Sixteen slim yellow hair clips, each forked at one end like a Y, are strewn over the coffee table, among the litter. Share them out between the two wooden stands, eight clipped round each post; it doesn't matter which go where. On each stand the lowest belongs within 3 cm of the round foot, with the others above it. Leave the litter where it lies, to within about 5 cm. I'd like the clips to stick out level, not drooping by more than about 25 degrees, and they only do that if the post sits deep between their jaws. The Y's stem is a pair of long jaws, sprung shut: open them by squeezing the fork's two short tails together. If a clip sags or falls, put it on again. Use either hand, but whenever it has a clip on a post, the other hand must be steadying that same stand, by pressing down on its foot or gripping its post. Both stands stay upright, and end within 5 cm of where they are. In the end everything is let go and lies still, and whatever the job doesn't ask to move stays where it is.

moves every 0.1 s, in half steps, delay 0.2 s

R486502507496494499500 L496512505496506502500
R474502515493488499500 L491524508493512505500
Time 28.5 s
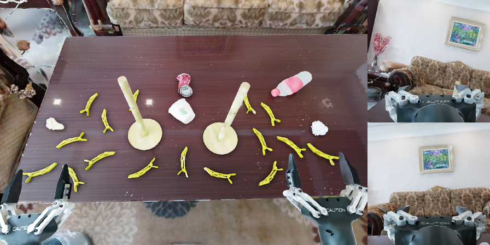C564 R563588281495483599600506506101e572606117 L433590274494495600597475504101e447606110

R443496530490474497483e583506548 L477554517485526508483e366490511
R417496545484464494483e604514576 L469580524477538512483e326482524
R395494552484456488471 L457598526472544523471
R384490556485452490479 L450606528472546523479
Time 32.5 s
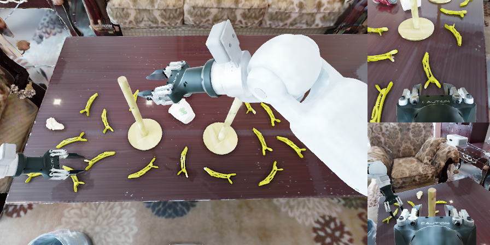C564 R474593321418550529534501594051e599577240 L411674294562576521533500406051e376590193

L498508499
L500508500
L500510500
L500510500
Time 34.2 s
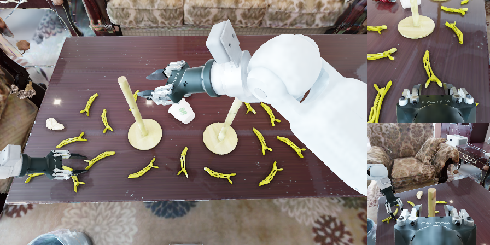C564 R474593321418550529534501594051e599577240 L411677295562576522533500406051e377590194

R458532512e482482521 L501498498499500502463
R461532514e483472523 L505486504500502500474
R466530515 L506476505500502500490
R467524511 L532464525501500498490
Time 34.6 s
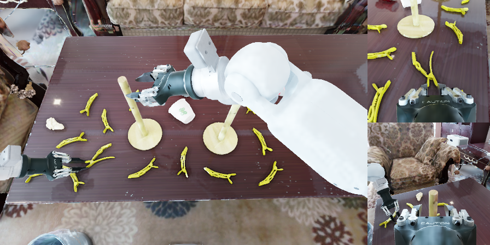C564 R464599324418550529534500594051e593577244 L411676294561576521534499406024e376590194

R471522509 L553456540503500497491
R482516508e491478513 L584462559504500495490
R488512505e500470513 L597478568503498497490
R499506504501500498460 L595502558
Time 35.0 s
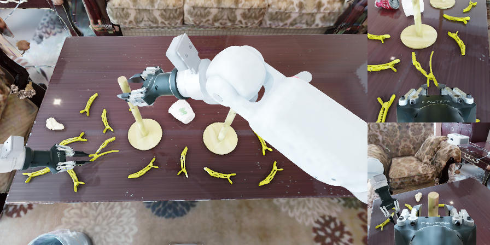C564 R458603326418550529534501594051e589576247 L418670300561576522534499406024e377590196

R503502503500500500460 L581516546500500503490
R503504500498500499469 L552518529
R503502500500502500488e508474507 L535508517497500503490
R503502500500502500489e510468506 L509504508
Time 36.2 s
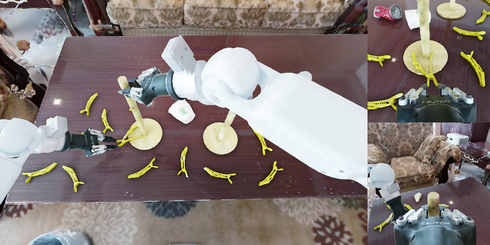C564 R457604327418550529534500594021e590567249 L439671312560577522535499406024e386596208

hold
hold
L519500508
L539500515
L551498517
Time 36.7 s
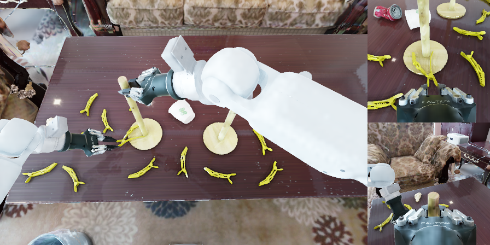C564 R457604327418550529534500594021e590566250 L439672313560577522536499407024e387596208

L548498515
L535496514
L526496512
L513498506501500498528
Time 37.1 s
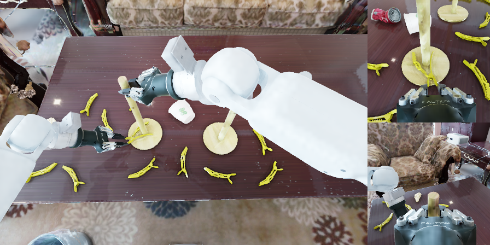C564 R457604327418550529534500594021e590566250 L448672316560577522536499407024e390598211

L505498504501500498528
L496486502500498500520
L490476499500496500505
L486464517501480498500
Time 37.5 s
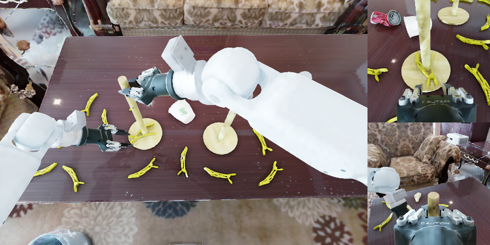C564 R457604327419550529534500594021e590566250 L450671317560577522536499407047e391598212

L483460533503464497500
L485472548505454494500
L486484559507446492500
L490498560507444492500
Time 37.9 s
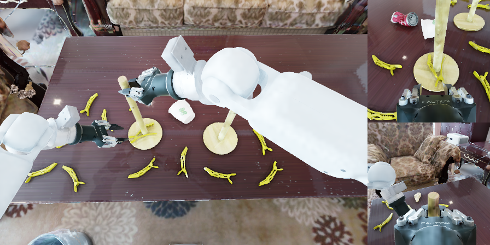C564 R457604327419550529534500594021e590566250 L445666322555576535554500416049e390600208

L497500561507444492500
L502504559501444496500
L510508556500444497500
L505516546493446505500
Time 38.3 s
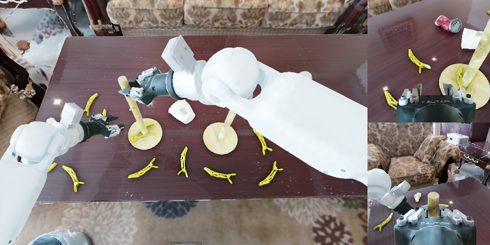C564 R457604327419550529534500594021e590566250 L442666335538572558584500446049e396608205

L524526531488450505500e516472567
L526522522490470505500e525486553
L520518517495486503500
L501514508497494500500
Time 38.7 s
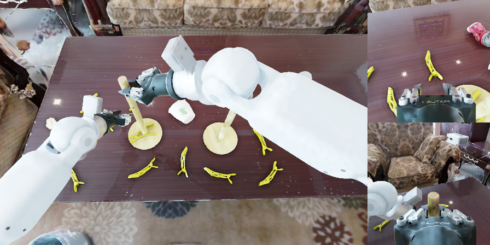C564 R457604327419550529534500594021e590566250 L444668345514575564598500479049e396602214

L506504502e499494507
hold
hold
hold
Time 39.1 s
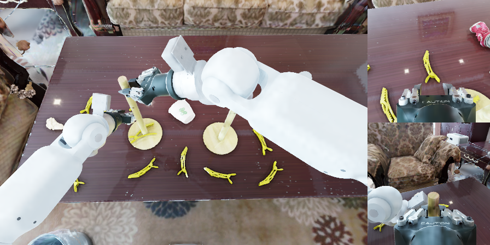C564 R457604327419550529534500594021e590566250 L446670346511576563598500483049e399602218

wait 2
L502512510
L504522520
L506528521
L506528521e507476532
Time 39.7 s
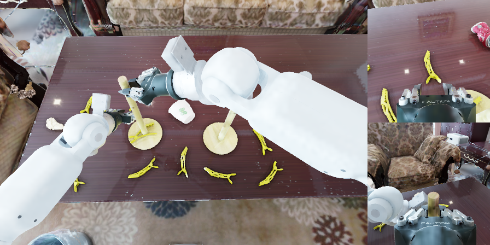C564 R457604327419550529534500594021e590566250 L446671348511576564599500483049e399601219

L503522515e500470531
L497516510
L496512505499500502464
L502504501500502500464
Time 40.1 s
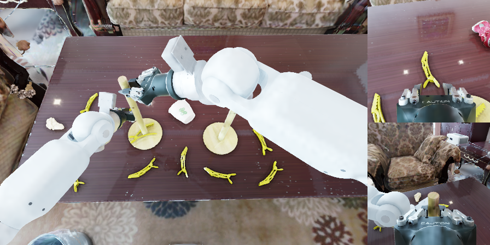C564 R457604327419550529534500594021e590566250 L447676352512576564598499483049e401598224

L500484494500502500474e479476506
L493472486502502501491e466468500
L478460452504506501491
L472460413506508500491
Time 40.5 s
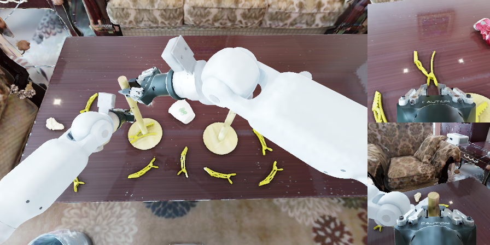C564 R457604327419550529534500594021e590566250 L446674351511576564598500483023e396595222

L469464383506510500490
L481462372505512497490
L493468364503514497490e419436407
L501470361501516498490e430428413
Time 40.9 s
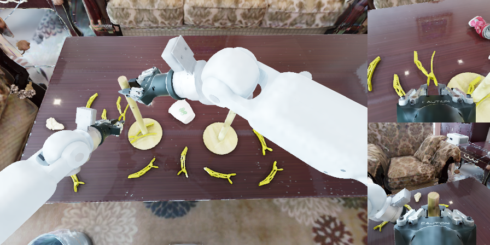C564 R457604327419550529534500594021e590566250 L438668333514574565598500478023e382589210

L526478359497518500490
L545488359494520500490
L582496417496520499490
L602512467494518500490
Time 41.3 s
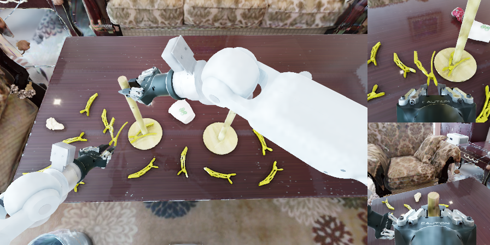C564 R457604327419550529534500594021e590566250 L439663302522575563594500467023e370578194

L583508505497512500490
L541506522
L509504521
L503502505
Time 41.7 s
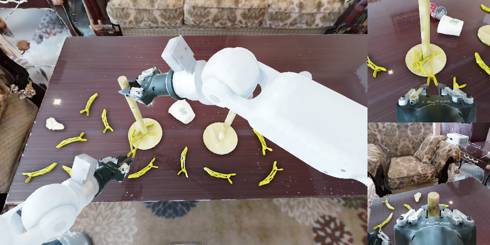C564 R457604327419550529534500594021e590566250 L454665299527577558591499459023e371580195

hold
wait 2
L506500518
L513500535
L517498544
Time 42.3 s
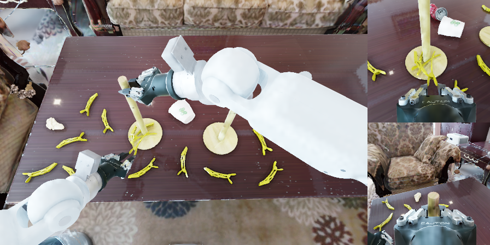C564 R457604327419550529534500594021e590566250 L455665301527577559591500459023e373582197

L516500543
L511500533e511492536
L508500525e505484531
L501502511500502500528
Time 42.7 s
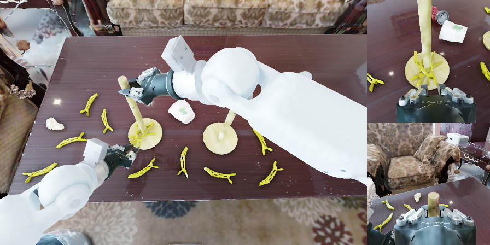C564 R457604327419550529534500594021e590566250 L458665309527577559591500459023e376584203

L498502506500500500528
L491486495500498500521
L488472487500496500506e483470496
L453466491500476500500e481468486
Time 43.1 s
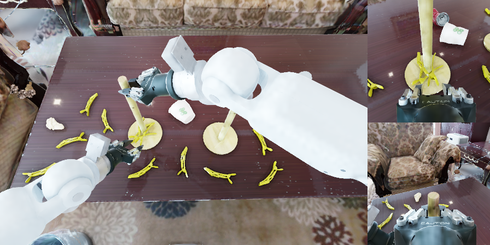C564 R457604327419550529534500594021e590566250 L458665311527577558591500459047e376582206

L423470497500460500500
L406500517500450500500
L401520539501444498500
L410540546501446498500
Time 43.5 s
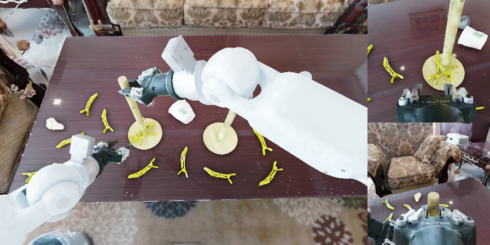C564 R457604327419550529534500594021e590566250 L445660311513577563598500480050e373579203

L417544550500448500500
L448540539498466499500
L471530531500484500500
L485518514500492500500
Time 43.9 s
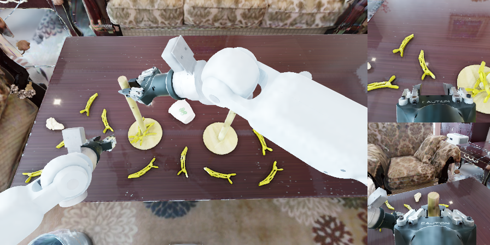C564 R457604327419550529534500594021e590566250 L428667319490576564599500516050e378585206

L499506504e507512498
hold
hold
hold
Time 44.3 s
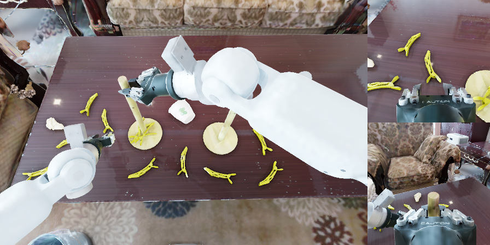C564 R457604327419550529534500594021e590566250 L425670322486576563598500522050e380588208

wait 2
L499512510
L499524520
L496528523500502500500
L495526522
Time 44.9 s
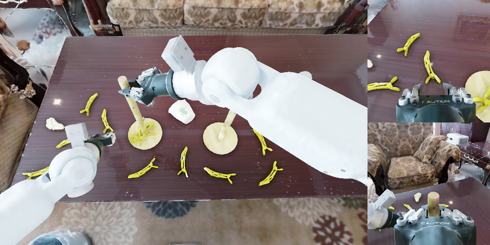C564 R457604327419550529534500594021e590566250 L425672324486576563598499522050e382589209

L494520516
L498514511
L499506507500500500463
L499502504500500500463
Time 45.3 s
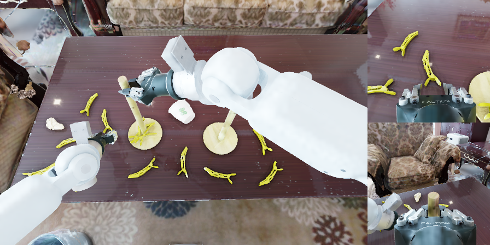C564 R457604327419550529534500594021e590566250 L425676328487576563598499521050e384591211

L503486497500504500474
L506472490500508500491
L517456459503522500491
L530450431504538498491
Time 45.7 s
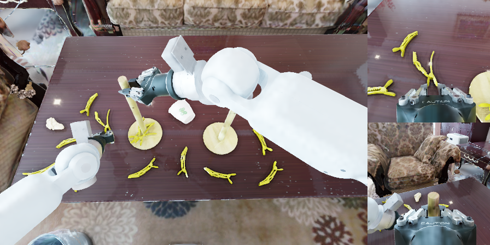C564 R457604327419550529534500594021e590566250 L424675327487576563598500520023e382589210

L540454405503548500490
L548454396503552500490e441434418
L561458399503556500490e455438430
L570460410501558498490
